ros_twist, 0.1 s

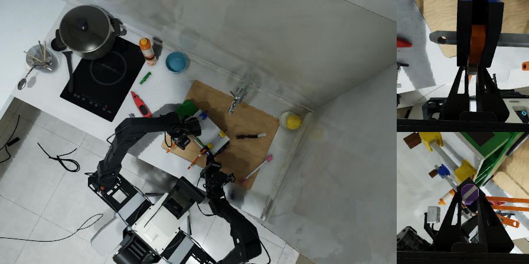R 346 26 166, 61 59 -53, -68 4 -73, 17. L 321 187 142, -1 -1 -100, -8 -100 1, 8. Camera 237 8 1458, 12 10 -99, 65 -76 1

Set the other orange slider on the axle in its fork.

right_twist: {linear: {x: -0.002, y: -0.002, z: -0.006}, angular: {x: -0.01, y: -0.64, z: 0.01}}
right_gripper: {position: 0.000}
left_twist: {linear: {x: 0.016, y: 0.005, z: -0.010}, angular: {x: -0.06, y: -0.45, z: -0.05}}
left_gripper: {position: 0.000}
